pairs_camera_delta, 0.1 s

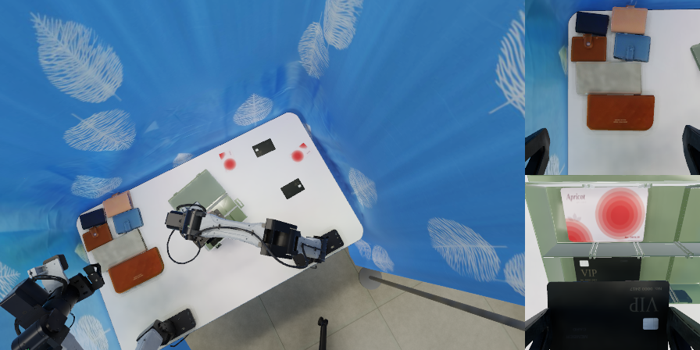R -181 198 1073, 3 27 96, 74 -65 15, 84. L -509 282 834, -21 -21 95, 88 -46 9, 98. Camera 1192, -1 -23 -97

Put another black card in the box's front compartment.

R: position x=+5 y=+13 z=+29 rotation rx=-1.0 ry=+2.2 rz=-1.0 grip=-3 | L: position x=+0 y=+0 z=+0 rotation rx=+0.1 ry=-0.1 rz=+0.0
